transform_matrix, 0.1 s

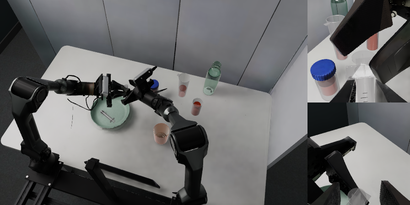R 365 59 225, 45 84 -32, 87 -49 -6, 39. L 360 73 185, 39 -88 -28, -91 -41 1, 16. Camera -209 -231 1119, 50 15 -85, 29 -96 0
right matrix: 0.209 0.870 0.446 0.365 0.250 -0.488 0.836 0.059 0.945 -0.064 -0.320 0.225; gripper: 0.039
left matrix: 0.121 -0.914 0.388 0.360 -0.257 -0.406 -0.877 0.073 0.959 0.006 -0.283 0.185; gripper: 0.016

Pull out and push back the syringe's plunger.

right matrix: 0.211 0.866 0.453 0.364 0.249 -0.496 0.832 0.060 0.945 -0.063 -0.321 0.225; gripper: 0.000
left matrix: 0.121 -0.914 0.388 0.360 -0.257 -0.406 -0.877 0.073 0.959 0.006 -0.284 0.185; gripper: 0.000
